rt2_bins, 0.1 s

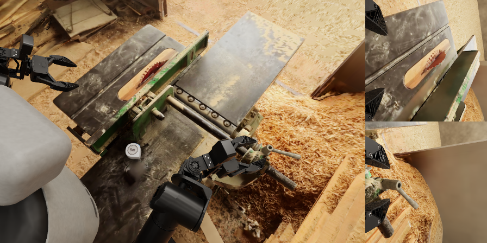R 561 -210 150, 90 -29 -31, -31 -95 -1, 55. L 262 448 102, 74 -29 -60, -38 -92 -2, 92. Camera 223 -247 844, 28 35 -90, 78 -63 0

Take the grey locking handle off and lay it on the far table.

0 134 126 125 128 128 128 131 128 128 128 128 128 128 0
